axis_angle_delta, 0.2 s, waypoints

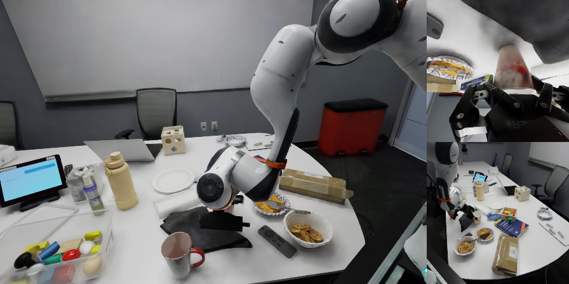R 543 225 77, 50 -48 -72, 69 72 1, 83. Camera 18 590 630, 77 -48 -42, -56 -83 -7

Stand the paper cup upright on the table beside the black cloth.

position: 0.1 0.0 0.0; rotation: 0.10 0.31 0.95 0.3; gripper: 8.8
